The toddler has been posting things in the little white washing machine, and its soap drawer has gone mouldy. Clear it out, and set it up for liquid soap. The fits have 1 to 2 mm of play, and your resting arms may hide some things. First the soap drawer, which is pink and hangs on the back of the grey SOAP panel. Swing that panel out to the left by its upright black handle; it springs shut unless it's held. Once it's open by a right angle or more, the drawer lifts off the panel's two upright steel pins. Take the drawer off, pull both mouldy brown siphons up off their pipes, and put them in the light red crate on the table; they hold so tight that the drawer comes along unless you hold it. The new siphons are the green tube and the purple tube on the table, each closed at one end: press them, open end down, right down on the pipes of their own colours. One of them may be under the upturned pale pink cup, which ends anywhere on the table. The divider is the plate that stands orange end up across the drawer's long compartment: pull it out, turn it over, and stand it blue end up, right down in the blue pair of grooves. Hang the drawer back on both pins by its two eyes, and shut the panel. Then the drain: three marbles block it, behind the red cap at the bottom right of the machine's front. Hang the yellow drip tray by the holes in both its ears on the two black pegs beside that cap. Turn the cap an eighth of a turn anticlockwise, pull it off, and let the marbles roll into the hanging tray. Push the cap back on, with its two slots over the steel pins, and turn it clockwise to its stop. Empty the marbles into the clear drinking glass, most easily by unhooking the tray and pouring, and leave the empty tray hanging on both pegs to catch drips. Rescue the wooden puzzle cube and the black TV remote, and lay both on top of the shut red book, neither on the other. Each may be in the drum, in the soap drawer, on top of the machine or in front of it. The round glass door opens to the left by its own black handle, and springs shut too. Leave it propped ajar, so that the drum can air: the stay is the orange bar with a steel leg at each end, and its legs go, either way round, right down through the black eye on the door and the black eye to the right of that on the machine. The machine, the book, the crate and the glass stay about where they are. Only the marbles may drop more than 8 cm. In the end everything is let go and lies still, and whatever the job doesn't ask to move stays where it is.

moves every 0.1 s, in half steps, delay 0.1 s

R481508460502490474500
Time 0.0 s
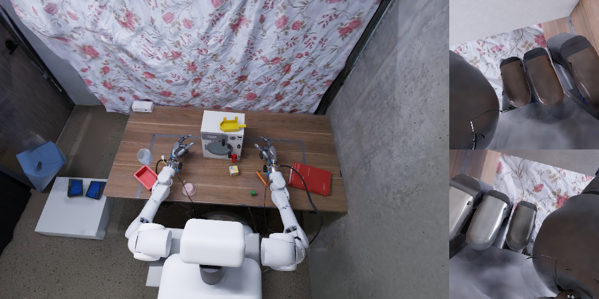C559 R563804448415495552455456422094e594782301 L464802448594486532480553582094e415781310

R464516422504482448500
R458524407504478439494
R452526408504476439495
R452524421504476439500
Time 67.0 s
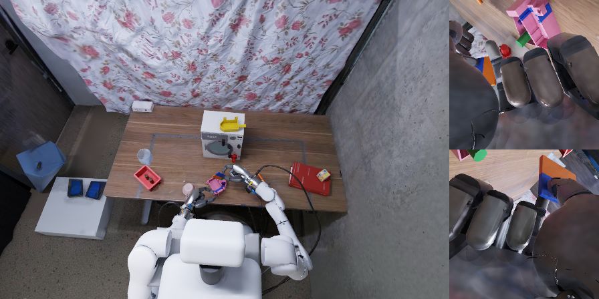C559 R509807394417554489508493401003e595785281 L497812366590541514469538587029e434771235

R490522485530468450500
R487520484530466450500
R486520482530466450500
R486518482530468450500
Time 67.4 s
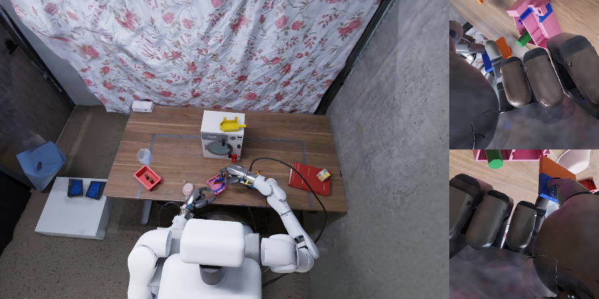C559 R508813390446583488531506405003e601780291 L497812366590541514469537587029e434771235

R485524485525472458500
R486526487519476467500e510484536
R492538493511486483500e504492521
R494546497505494493500
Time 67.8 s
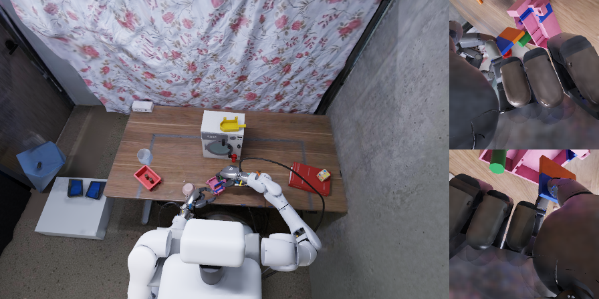C559 R507819388473596495550510414003e604777298 L497812366590541514469537587029e434771235

R498534496
R496512497
R496498500
hold
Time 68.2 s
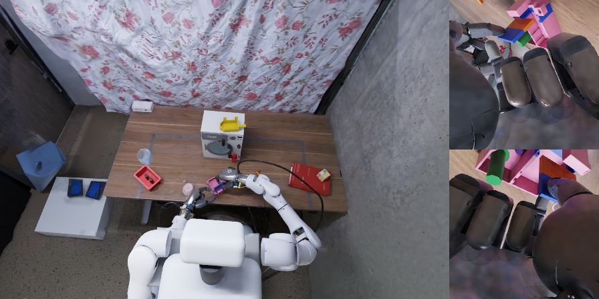C559 R507825387476597496551509415003e604777299 L497812366590541514469537587029e434771235

hold
R499504503497502504500
R498508505497504504500
R499508503
hold
R499506498
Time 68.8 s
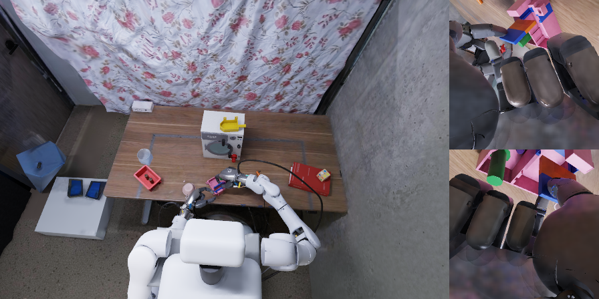C559 R506825388474596496550510414003e603777299 L497812366590541514469537587029e434771235

R500508500
R500512500
R499512498
R499510498
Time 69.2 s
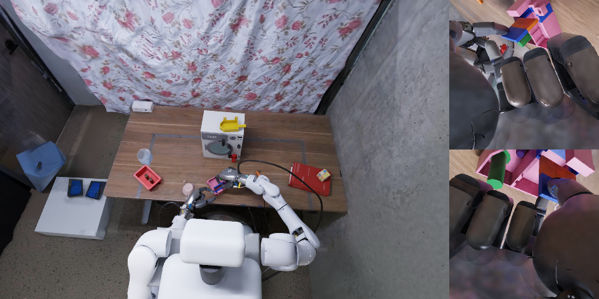C559 R506826388474596496550510414003e603777299 L497812366590541514469537587029e434771235

R499510498
R501508497
R501508497
R501506497
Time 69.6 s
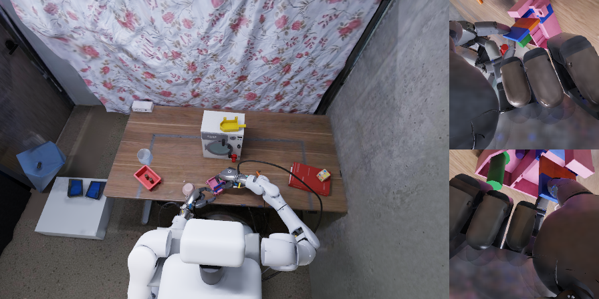C559 R506827388473596496550510414003e603777299 L497812366590541514469537587029e434771235

R501506497
R503506496
R503506496
R501506497
R501504497
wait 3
R501510502
R501520502
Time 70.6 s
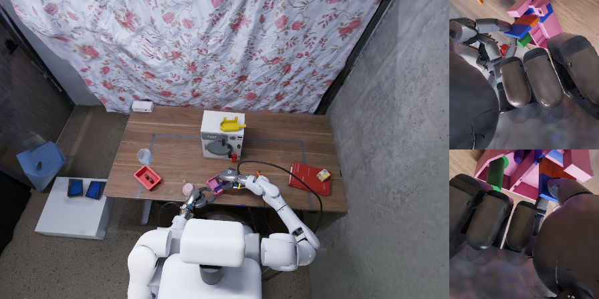C559 R506828388474596495550509414003e602778298 L497812366590541514469537587029e434771235

R500524500
R497520499
R497510499
R497504499
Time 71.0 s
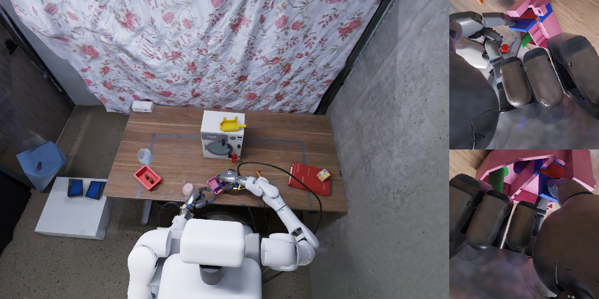C559 R506832388474596496549509414003e602778298 L497812366590541514469537587029e434771235

hold
hold
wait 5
R500500500498500501514 L467514510499496523516
R500500500498500501507 L435530523497492547516
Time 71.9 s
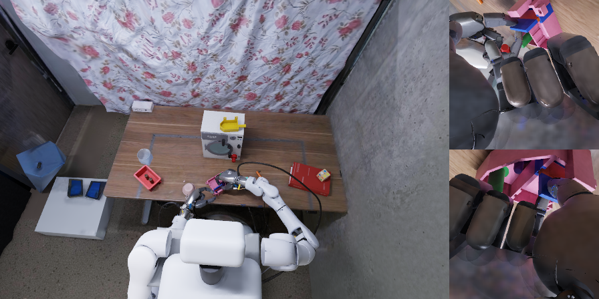C559 R506832388474596496549510414004e602778299 L496813366588544515467536587034e434771235

L423530529497490556520
R501500497 L424528528497490556514
R502470499500500500510 L429524528499492555520
R500440500500500500510 L432526529499492555515
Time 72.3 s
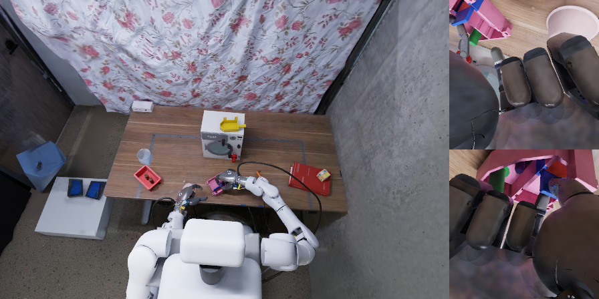C559 R506832388473596495549509414006e602778299 L482820371566572518451524584056e432771235

R530426523488486499513 L432528529498492553520
R560428541474472498510 L433530528498492553515
R593436575469466493517 L465518519500494530506
R600442583465460493513 L497506506499498507500
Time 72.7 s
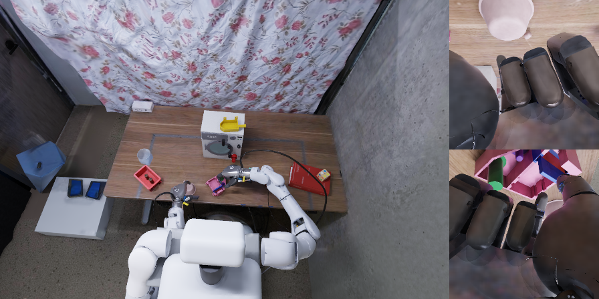C559 R513821388477594475563495422023e603772311 L465826377529593521440501580083e430775241

R561462565481478494506 L503502501e492502506
R524478542496494497500e481464555 Le491500505
R503490514
R499496503
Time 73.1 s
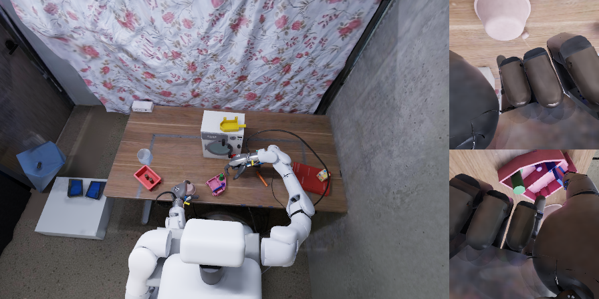C559 R523816397484591461572484433031e598762332 L465827377527594521440500580083e430776243

R498494505
R498492505
R498492505
R499494503
R499496503
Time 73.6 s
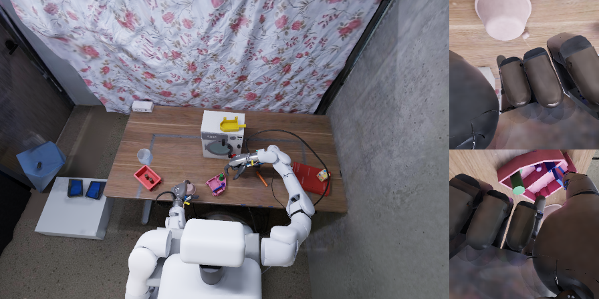C559 R523816397484591461572484433031e598761332 L465826377527594521440500580083e430776243

hold
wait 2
L478514514
L456528528
L443532534501502502500
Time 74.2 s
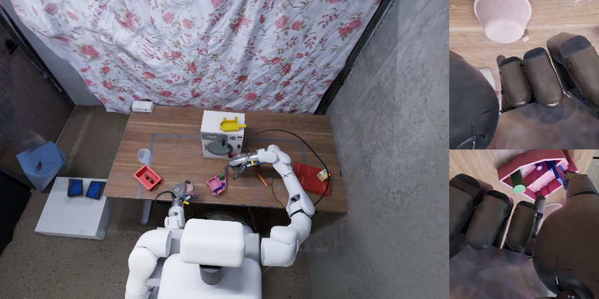C559 R523815397483591461572484433031e598761332 L465828378528594520440501580083e429776244

L450532533
L471536526
L491538518
L506532511
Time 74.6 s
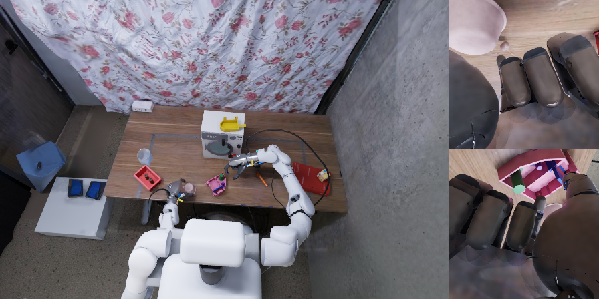C559 R523815397483591461572484433031e598761332 L456836384528594520440501580083e426778249

L508528507
L506514503
L503504501
L501498502502500499467
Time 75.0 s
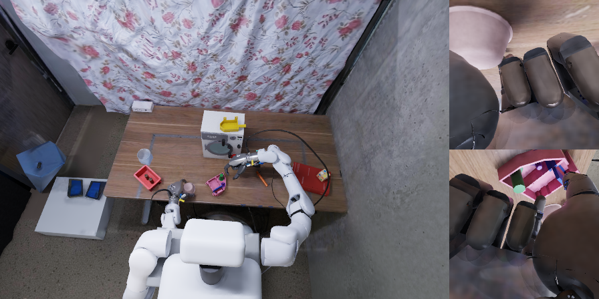C559 R523815397483591461572484433031e598761332 L457840385528594520441501580083e426779251

L501498502502500499467
L500500500500500500489
L498500501501500502489
L498500501501500502489
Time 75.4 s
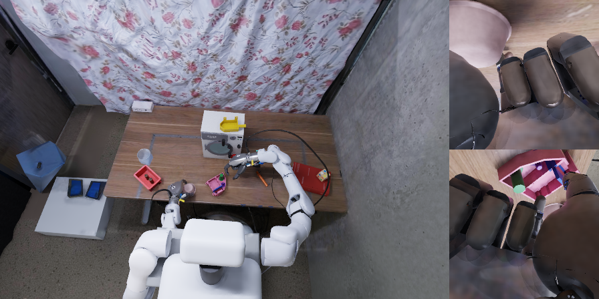C559 R523815397483591461572484433031e598761332 L458840385528594520441500581067e427779251

hold
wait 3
L500476500
L500454500
L494448514
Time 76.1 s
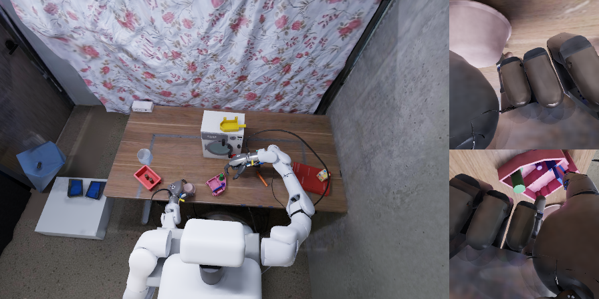C559 R523815397483591461572484433031e598761332 L457838385527594520441500580067e426779251

L484456526
L466470556
L456480579
L444488597
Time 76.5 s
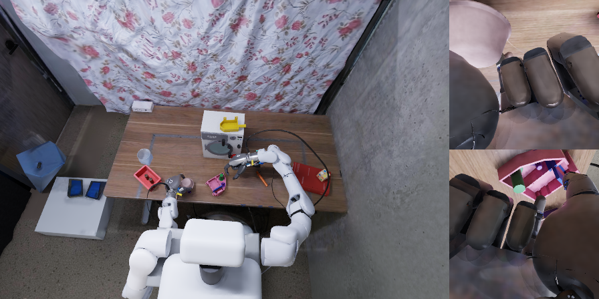C559 R523815397483591461572484433031e598761332 L454831392528594520441501581067e424781256

L441492603
L448502590
L457514572
L476534540
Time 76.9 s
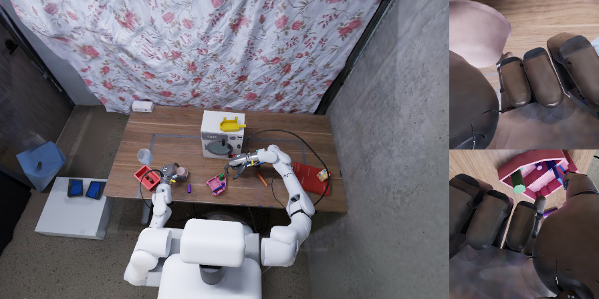C559 R523815397483591461572484433031e598761332 L444832410528594520441500580066e421785271

L487546518
L496542502
L502532499
L503514501
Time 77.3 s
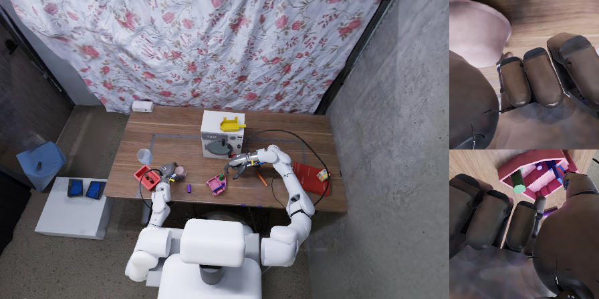C559 R523815397483591461572484433031e598761332 L441839413527594520440500580066e421786275

L503504501
hold
hold
L502502499499500498514
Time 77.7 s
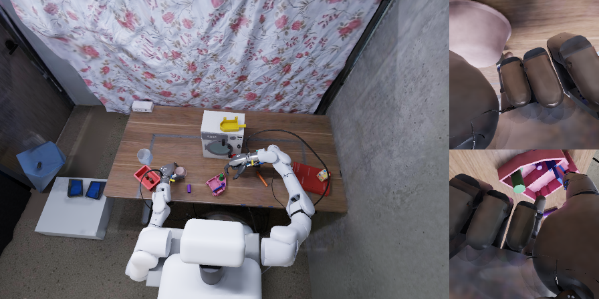C559 R523815397483591461572484433031e598761332 L441840413527594521440499580066e421786275

L502502499499500498505
hold
hold
hold
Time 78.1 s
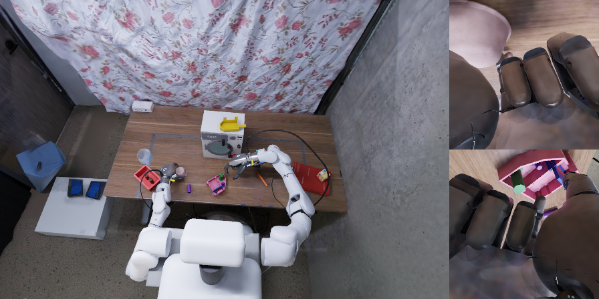C559 R523815397483591461572484433031e598761332 L442841413528594520441500580070e421786275

hold
hold
L500498500500500500516
L500498500500500500516
L498500501500500500507
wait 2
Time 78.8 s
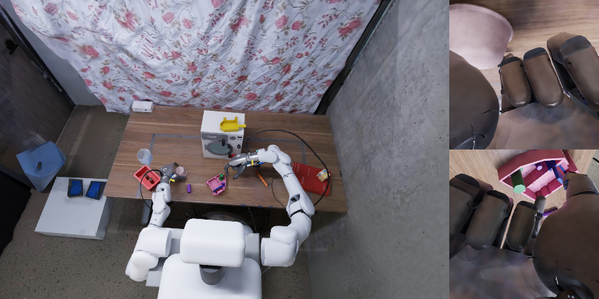C559 R523815397483591461572484433031e598761332 L442841413528594520441500580081e421786275

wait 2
L496468497
L492438493
L492430489507510510500
L493444479510520520500
